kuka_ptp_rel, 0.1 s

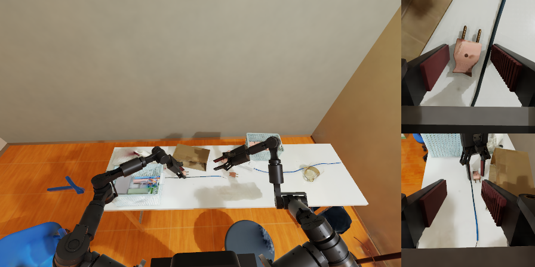R joints -59 77 118 -94 69 109 -55, 524 -108 230, 6 76 -65, 100 -8 0, 48. L joints 18 67 -23 -59 -85 60 22, 593 107 16, 10 -37 -92, -96 -28 1, 57. Camera -77 13 1198, 67 -3 -75, -4 -100 0

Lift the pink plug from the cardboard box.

R: GRIP(49.6)
L: PTP_REL {A1 0.01, A2 -0.07, A3 0.04, A4 -0.09, A5 0.14, A6 -0.09, A7 -0.10}
L: GRIP(52.0)
